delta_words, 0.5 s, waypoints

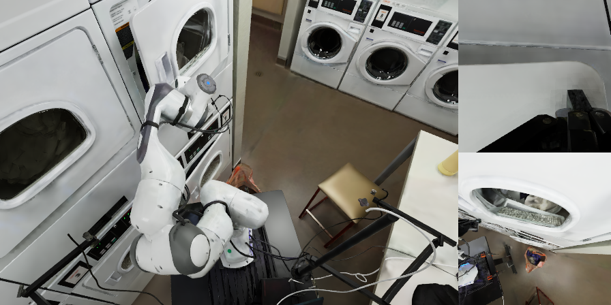R -245 770 718, -52 78 36, -54 3 -84, 0. Camera 2283, 0 82 57, 100 0 0

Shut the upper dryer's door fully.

R left 42 up 2 away 28 tipnear 1 ccw 1 tipleft 2
